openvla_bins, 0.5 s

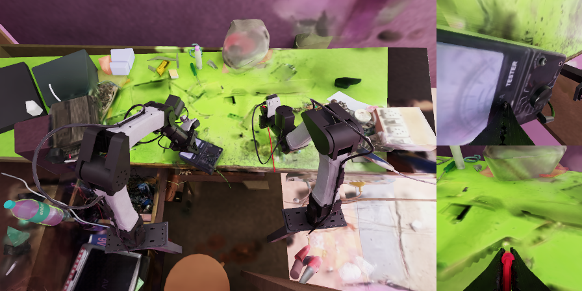R 190 -158 973, -29 -63 72, 95 -30 13, 8. L -83 21 866, 54 52 67, 81 -11 -57, 0. Camera 839, -2 -46 -89

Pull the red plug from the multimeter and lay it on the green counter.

128 128 129 127 128 128 103 128 128 128 128 128 128 0
